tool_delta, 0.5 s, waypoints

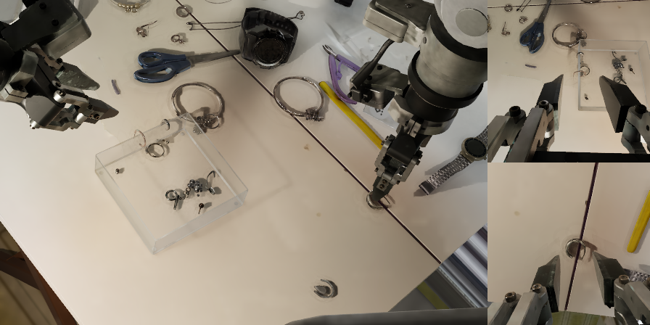R 296 660 431, 5 100 -4, 53 1 85, 34. L -30 574 439, 57 71 42, 59 0 -81, 36. Camera 699, 16 82 55, 98 -20 0

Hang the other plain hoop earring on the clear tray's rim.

R500500527499497496498 L501499499500500500501
